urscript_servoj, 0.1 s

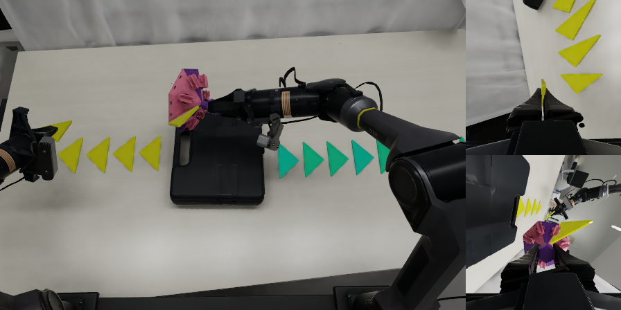R joints 15 114 -71 -92 -61 -57, 377 -2 199, 13 93 -33, -36 36 86, 26. L joints 31 101 -37 75 -41 51, 377 365 106, 79 -26 -55, -54 15 -83, 4. Camera -4 2 762, 44 -5 -90, -3 -100 4
servoj([0.2627, 1.9895, -1.2404, -1.6136, -1.0620, -0.9886]) # right
rq_move(189) # right
servoj([0.5457, 1.7656, -0.6419, 1.3086, -0.7111, 0.8967]) # left
rq_move(245) # left

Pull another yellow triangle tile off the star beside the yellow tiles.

servoj([0.2608, 2.0017, -1.2495, -1.6122, -1.0791, -0.9993]) # right
rq_move(255) # right
servoj([0.6969, 1.9425, -0.7369, 1.4162, -0.7462, 0.8670]) # left
rq_move(255) # left
